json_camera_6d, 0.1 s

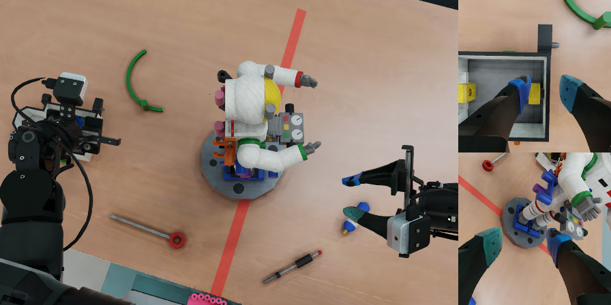R 176 64 720, -89 -8 46, -10 -93 -35, 39. L -255 -51 904, 11 -24 96, 98 19 -7, 25. Camera 912, 0 -31 -95
{"right": {"position": [0.176, 0.064, 0.720], "rotation": [-0.452, 0.353, -0.819, -0.095, -0.932, -0.349], "gripper": 0.039}, "left": {"position": [-0.255, -0.051, 0.904], "rotation": [0.172, -0.952, -0.254, 0.979, 0.195, -0.067], "gripper": 0.025}}

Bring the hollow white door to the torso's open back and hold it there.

{"right": {"position": [0.176, 0.064, 0.720], "rotation": [-0.452, 0.354, -0.819, -0.096, -0.932, -0.350], "gripper": 0.040}, "left": {"position": [-0.250, -0.055, 0.924], "rotation": [0.180, -0.951, -0.252, 0.977, 0.203, -0.070], "gripper": 0.024}}
